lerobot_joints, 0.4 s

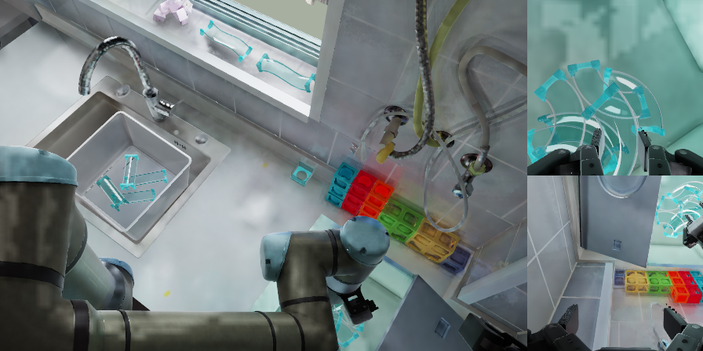R joints 44 -126 109 -96 -71 -42, 377 -285 628, 48 -3 -87, 1 100 -3, 88. L joints 40 -82 118 -120 -98 -106, 359 -67 283, -19 0 -98, -82 54 16, 39. Camera 166 -47 1156, 39 27 -88, 56 -83 0
{"right_j1.pos": 43.9, "right_j2.pos": -126.3, "right_j3.pos": 109.5, "right_j4.pos": -96.5, "right_j5.pos": -71.3, "right_j6.pos": -41.7, "right_grip.pos": 100, "left_j1.pos": 40.4, "left_j2.pos": -81.7, "left_j3.pos": 117.9, "left_j4.pos": -119.9, "left_j5.pos": -98.4, "left_j6.pos": -105.6, "left_grip.pos": 44}

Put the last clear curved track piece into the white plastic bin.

{"right_j1.pos": 43.9, "right_j2.pos": -126.3, "right_j3.pos": 109.5, "right_j4.pos": -96.5, "right_j5.pos": -71.3, "right_j6.pos": -41.7, "right_grip.pos": 100, "left_j1.pos": 40.4, "left_j2.pos": -81.2, "left_j3.pos": 118.3, "left_j4.pos": -120.7, "left_j5.pos": -98.4, "left_j6.pos": -105.6, "left_grip.pos": 0}
